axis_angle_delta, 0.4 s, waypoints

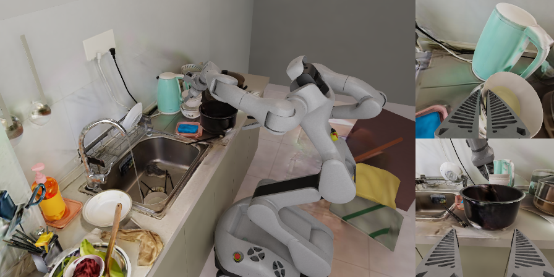R 278 -255 75, 92 2 -38, 3 -100 1, 119. L 666 -274 138, 59 -29 -75, -14 -96 25, 13. Camera -83 1236 1000, 31 -77 -56, -93 -37 0

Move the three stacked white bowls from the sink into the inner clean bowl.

right gripper: 11.9
left position: 0.0 0.0 -0.8; rotation: -0.08 -0.52 0.85 0.2; gripper: 0.0
